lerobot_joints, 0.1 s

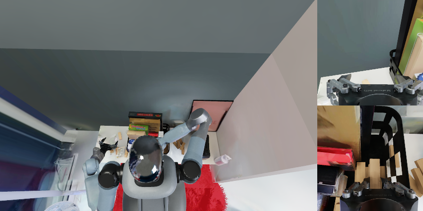R joints -153 -68 79 121 143 29 70, 317 -90 77, 33 -11 -94, -8 -99 9, 23. L joints 108 -79 -73 -136 -17 33 41, 300 334 225, 79 -21 -57, -26 -97 -1, 104. Camera -89 -50 1445, 50 0 -87, -2 -100 -1
{"right_j1.pos": -152.6, "right_j2.pos": -68.2, "right_j3.pos": 79.3, "right_j4.pos": 121.4, "right_j5.pos": 143.3, "right_j6.pos": 29.1, "right_j7.pos": 70.0, "right_grip.pos": 22, "left_j1.pos": 108.5, "left_j2.pos": -78.5, "left_j3.pos": -72.8, "left_j4.pos": -135.6, "left_j5.pos": -16.6, "left_j6.pos": 32.9, "left_j7.pos": 40.8, "left_grip.pos": 100}

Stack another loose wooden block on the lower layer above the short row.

{"right_j1.pos": -153.0, "right_j2.pos": -69.0, "right_j3.pos": 78.2, "right_j4.pos": 120.5, "right_j5.pos": 143.7, "right_j6.pos": 29.8, "right_j7.pos": 68.7, "right_grip.pos": 16, "left_j1.pos": 108.5, "left_j2.pos": -78.5, "left_j3.pos": -72.8, "left_j4.pos": -135.6, "left_j5.pos": -16.6, "left_j6.pos": 32.9, "left_j7.pos": 40.8, "left_grip.pos": 100}
